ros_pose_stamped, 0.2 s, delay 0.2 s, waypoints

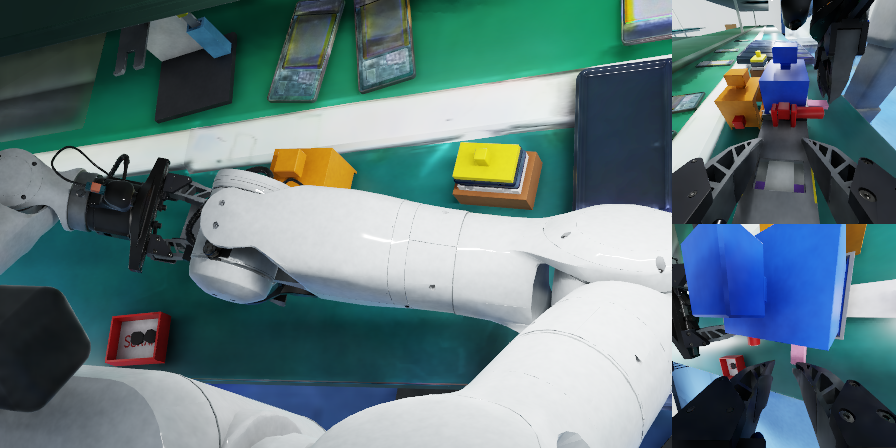R 231 192 69, 7 51 -86, -11 -85 -52, 27. L 314 274 54, -2 -86 -52, -100 4 -3, 46. Camera 19 -339 817, 32 48 -82, 17 -88 -45
right_pose: {position: {x: 0.2306, y: 0.1924, z: 0.0691}, orientation: {x: -0.961, y: 0.062, z: -0.017, w: 0.267}}
right_gripper: {position: 0.0273}
left_pose: {position: {x: 0.3143, y: 0.2737, z: 0.0544}, orientation: {x: 0.599, y: -0.632, z: 0.351, w: 0.346}}
left_gripper: {position: 0.0459}

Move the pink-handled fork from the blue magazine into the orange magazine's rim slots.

right_pose: {position: {x: 0.2331, y: 0.1839, z: 0.0669}, orientation: {x: -0.968, y: 0.056, z: -0.008, w: 0.243}}
right_gripper: {position: 0.0284}
left_pose: {position: {x: 0.3080, y: 0.2760, z: 0.0446}, orientation: {x: 0.607, y: -0.631, z: 0.336, w: 0.347}}
left_gripper: {position: 0.0457}
